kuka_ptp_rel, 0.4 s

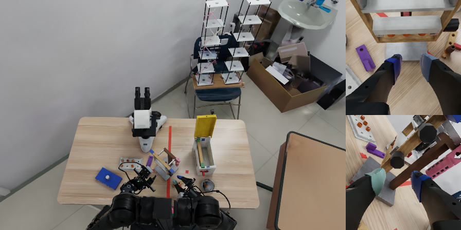R joints -7 32 -47 66 -17 -31 53, 212 -41 116, 67 75 -1, 51 -45 73, 33. L joints 17 -40 20 110 -22 -13 16, 234 84 139, 60 -57 -56, -69 -72 0, 24. Camera -104 -26 1325, 52 1 -85, 3 -100 1

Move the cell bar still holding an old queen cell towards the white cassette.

R: PTP_REL {A1 -0.04, A2 0.12, A3 -0.04, A4 0.28, A5 -0.08, A6 0.12, A7 -0.22}
R: GRIP(34.3)
L: PTP_REL {A1 -5.69, A2 4.89, A3 9.27, A4 -11.45, A5 9.80, A6 -4.87, A7 -7.96}
L: GRIP(33.7)
